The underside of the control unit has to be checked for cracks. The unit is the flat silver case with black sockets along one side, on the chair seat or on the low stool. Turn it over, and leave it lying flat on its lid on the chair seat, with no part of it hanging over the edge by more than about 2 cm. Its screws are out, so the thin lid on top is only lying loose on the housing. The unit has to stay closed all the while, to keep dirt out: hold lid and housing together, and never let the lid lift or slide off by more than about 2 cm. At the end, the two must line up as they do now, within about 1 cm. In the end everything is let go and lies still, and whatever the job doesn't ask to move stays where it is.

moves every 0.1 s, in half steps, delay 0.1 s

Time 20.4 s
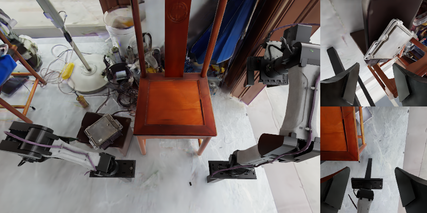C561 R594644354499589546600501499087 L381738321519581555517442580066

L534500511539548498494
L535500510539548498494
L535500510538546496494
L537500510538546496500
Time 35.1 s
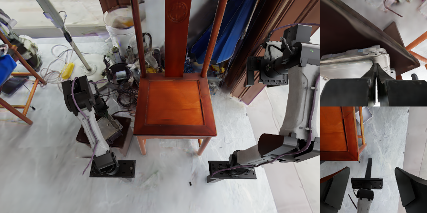C561 R594644354499589546600501499087 L411753370502600502586498551000

L497512484
L497512484
L498512486
L498512486
L498512486
L498512486
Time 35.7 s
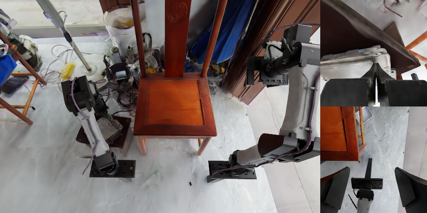C561 R594644354499589546600501499087 L411753370502600502587497550000

L500504491
L501496497
L510490513
L519486527
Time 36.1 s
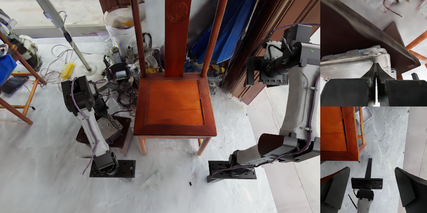C561 R594644354499589546600501499087 L411753370502600502587497550000

L519486527
L524488533
L530488533
L532488532
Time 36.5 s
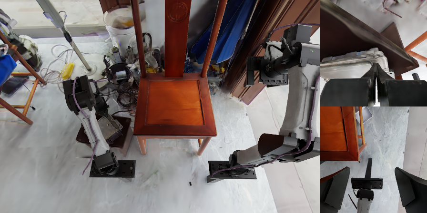C561 R594644354499589546600501499087 L412753373502600501588498548000

L530486528
L526484523497494499500
L524488520497494499500
L523492516496494500500
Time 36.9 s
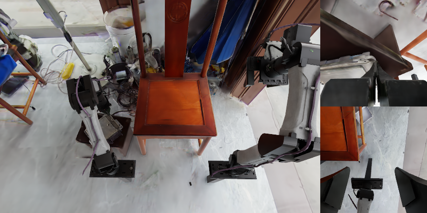C561 R594644354499589546600501499087 L414754376501600502588498548000

L522494514496496500500
L521498513
L518500512
L518498512
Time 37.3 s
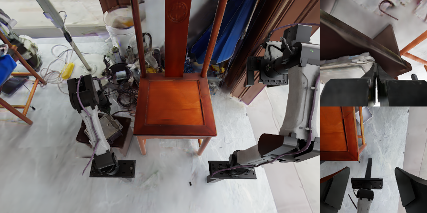C561 R594644354499589546600501499087 L414754376501600500588499548000

L518498512
L518498512
L518498512
L518498512
L517498510
L514498507
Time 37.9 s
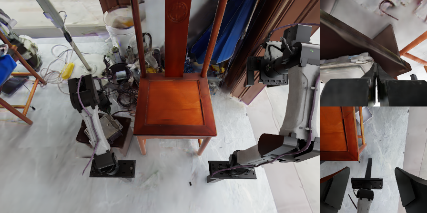C561 R594644354499589546600501499087 L415754377500600499587500549000

L511498504
L508498503
L506498504
L505498502
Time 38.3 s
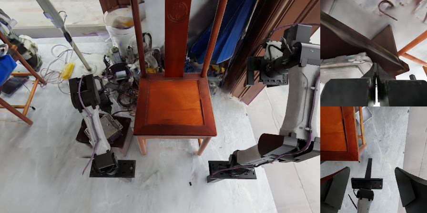C561 R594644354499589546600501499087 L416755377500600499587500550000

L500494504
L496490506
L496490506
L496490506
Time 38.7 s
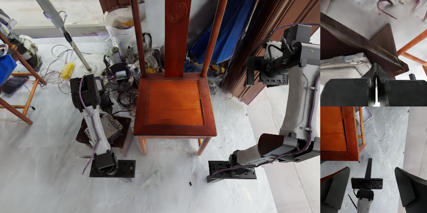C561 R594644354499589546600501499087 L417755377501600498587500550000

L496490506
L498492505
L499492503
L499492503
L498492501
L499492503
L499494503
L499494503
L498494501
L498494501
L500492496
L502488490
L502490490
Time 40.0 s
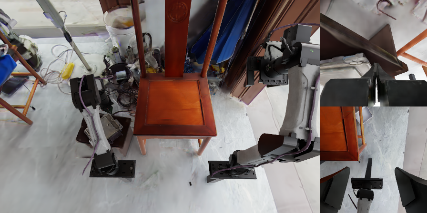C561 R594644354499589546600501499087 L417754378501600499587500550000

L502494484
L500500480
L496504477
L492504482
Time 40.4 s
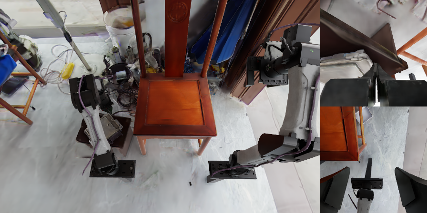C561 R594644354499589546600501499087 L418753376501600499587500549000

L487502486
L484500488
L485500491
L489502494
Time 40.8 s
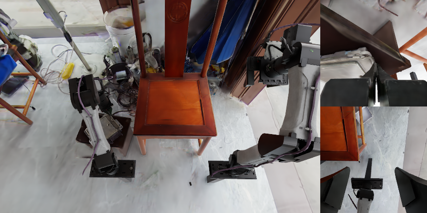C561 R594644354499589546600501499087 L417753374501600498587500549000

L491502495
L492504497
L492504497
L492504497
L493502499
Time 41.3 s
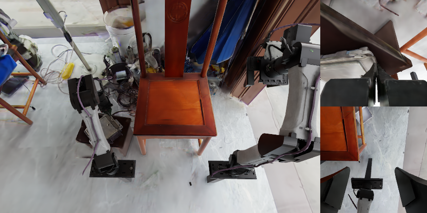C561 R594644354499589546600501499087 L416753373501600498587500549000

L494500505
L496500506
L500500504
hold
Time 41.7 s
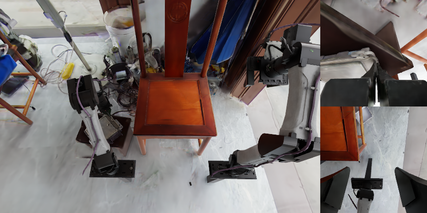C561 R594644354499589546600501499087 L415753374501600499587500549000

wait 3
L507496506
L512492512
L515494519
L518496525
L514504522
L514514511
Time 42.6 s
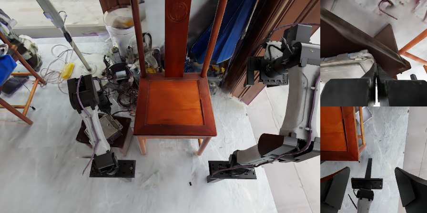C561 R594644354499589546600501499087 L416752377500600502588499548000

L512518492494496496500
L508518483492496497500
L506518480492496497500
L506518475492496497500
L506518473492496497500
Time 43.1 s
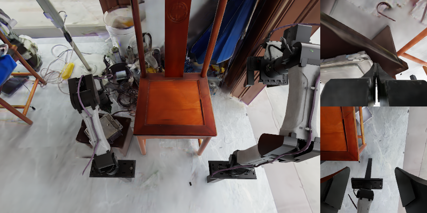C561 R594644354499589546600501499087 L416753377500600502588499548000

L501516478495496498500
L495512485
L490510487
L492508493
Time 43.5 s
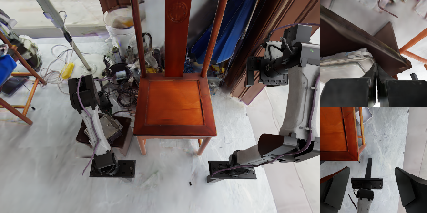C561 R594644354499589546600501499087 L416754374501600500587499549000

L494506496
L497506497
L497506497
L498506496
L497506497
L497506497
L499504498
L498506496
L499504498
L499504498
L498504496
L498504496
L499504498
L501504497
L501504497
L501504497
L501504497
L501504497
L501504497
L501504497
L501504497
L501504497
L501504497
L501504497
L506498504
L509494511
L513496520
L519498527
L515506524
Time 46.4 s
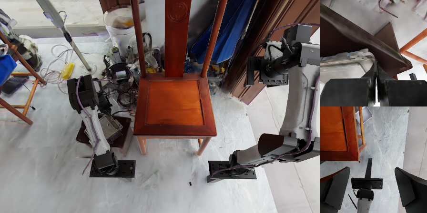C561 R594644354499589546600501499087 L416754375501600501587498550000

L515512513
L513512499
L510512493
L509512491
L508512488
L506510484
L504510480
L502510475
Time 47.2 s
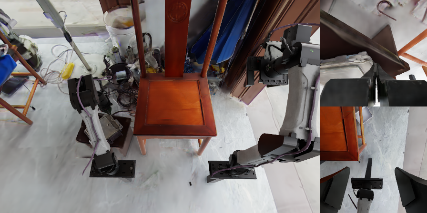C561 R594644354499589546600501499087 L416754376501600502587498550000

L502508475
L501506478
L501506478493502499500
L501506478493502499500
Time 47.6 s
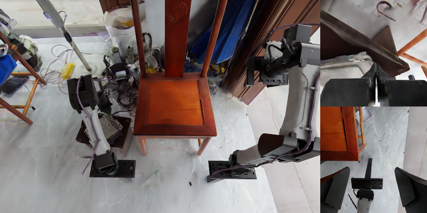C561 R594644354499589546600501499087 L416754376502600503587497550000

L501506478493502499500
L501506478493502499500
L501506478493502499500
L501506478493502499500
L501506478493502499500
L501506478494502501500
L502498486492502501500
L503488492492502501500
L512488501491502500500
L519488509491502500500
L517488510494502501500
L520494506492500501500
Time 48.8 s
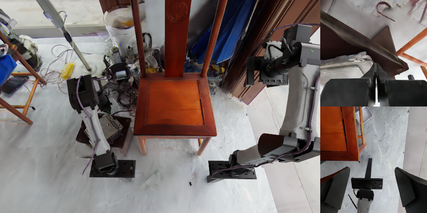C561 R594644354499589546600501499087 L416753378502600504587496550000

L525498502491500500500
L521498502491500500500
L515498500491500500500
L511502495491498500500
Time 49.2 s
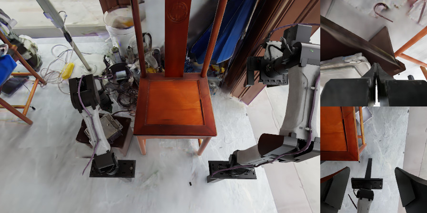C561 R594644354499589546600501499087 L417753379502600504587497549000

L507508492491498500500
L507506492491498500500
L507504490494498501500
L506500489494500501500
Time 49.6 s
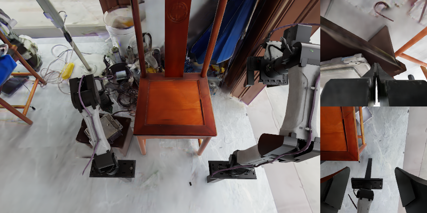C561 R594644354499589546600501499087 L418755378502600502587497549000

L505498487
L503498483
L504498485
L502496490
L500492496
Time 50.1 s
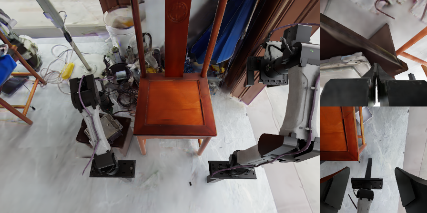C561 R594644354499589546600501499087 L418755376503600501587497549000

L501492497
L501492497
L501492497
L502492499
L504494498
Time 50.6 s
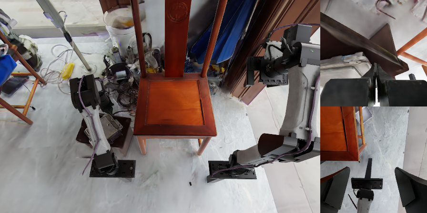C561 R594644354499589546600501499087 L418755376502600500587498549000

L504492498
L504494498
L502494499
L501494502
L501494502
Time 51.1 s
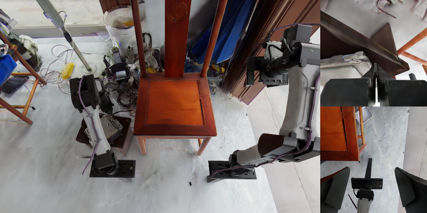C561 R594644354499589546600501499087 L418755376502600499587499549000

L501494502
L499494503
L499494503
L500494504
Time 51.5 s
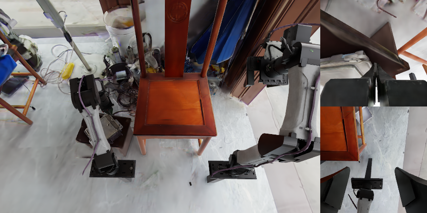C561 R594644354499589546600501499087 L418755375502600499587499549000

L500494504
L498494505
L498496505
L498498505
L501498506
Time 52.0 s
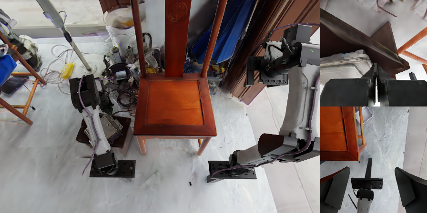C561 R594644354499589546600501499087 L418754375502600499587499549000

L498500505
L500500504
L498500505
L499502503
L497504503
L496504500
L493504499
L492504497
L490504493
L488504492
L484504489
L486504489
L488506488
L489506490
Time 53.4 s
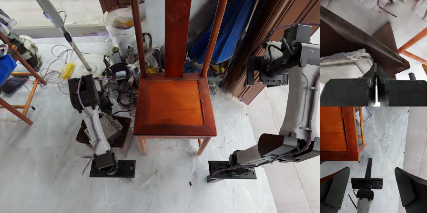C561 R594644354499589546600501499087 L417754374502600499586499550000

L490506493
L491506495
L491506495
L491506495
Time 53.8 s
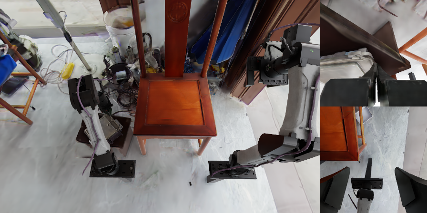C561 R594644354499589546600501499087 L417754374502600499586499550000

L492506497
L496506500
L498506501
L499506503
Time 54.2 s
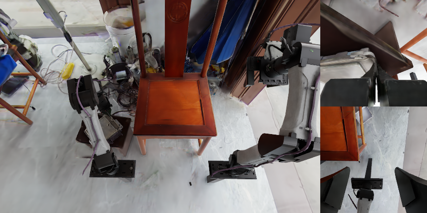C561 R594644354499589546600501499087 L416754373502600499587499549000

L499506503
L500506500
L500504500
L500504500
L500504500
L500504500
L500504500
L500504500
L500504500
L500504500
L500504500
L500504500
L500504500
L500504500
L502504499
hold
L499482498500500500514
L498460496500500500508
L477438469510498487511
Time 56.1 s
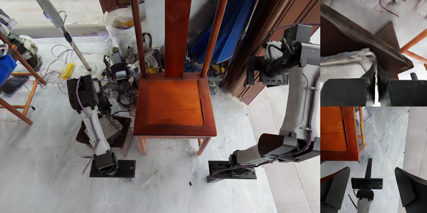C561 R594644354499589546600501499087 L415754373501600499587499550010

L460414445521498473500
L450408433528498465510
L450414443534502463507
L477436462532508468505
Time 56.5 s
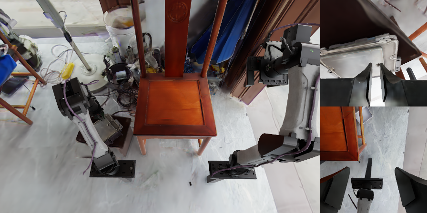C561 R594644354499589546600501499087 L404745362512599509582485555019

L494452457533512466507
L495454450535512465507
L497456460533510470505
L487454456537506470508
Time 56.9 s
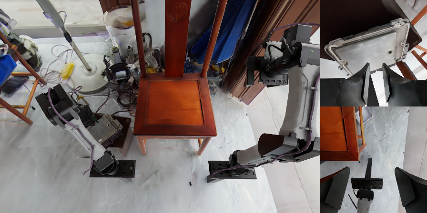C561 R594644354499589546600501499087 L398742353526594521578467553025

L491454451541508469507
L503458457535508471500
L505460447534506469507
L511462442536506464507
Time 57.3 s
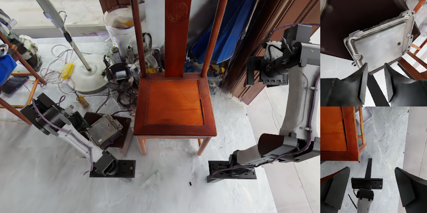C561 R594644354499589546600501499087 L391740345532587537574453547034

L524466452531506466505
L523474444532504464507
L528482450531504462507
L530484454531504462505
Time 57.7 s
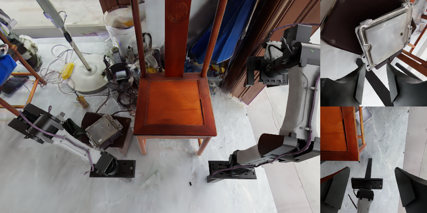C561 R594644354499589546600501499087 L387739335539578549570440540045

L529478472525502467500
L530470480523502472507
L531468486523502472507
L530472484520500471505
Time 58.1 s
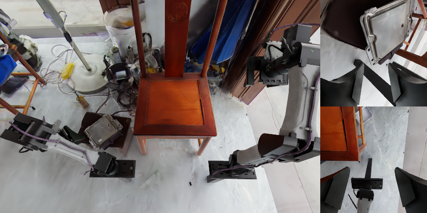C561 R594644354499589546600501499087 L386740329543571556566433533052

L528474483518498472500
L529472487516498473500
L532468492516500473500
L531468495516498473500
